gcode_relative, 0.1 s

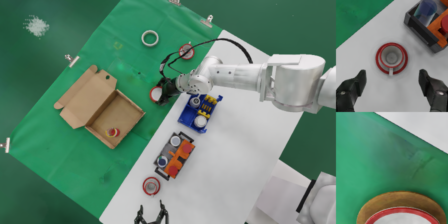R 575 -76 15, 44 25 -86, -49 87 0, 85. L 303 352 128, 37 -34 -87, -68 -73 0, 75. Camera 402 84 886, 8 -13 -99, -83 -55 0

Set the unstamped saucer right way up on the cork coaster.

T1 G91 G1 X0.0 Y0.0 Z0.0 A0.0 B0.0 C0.0 S74.2
T2 G91 G1 X0.0 Y0.0 Z0.0 A0.0 B0.0 C0.0 S77.5
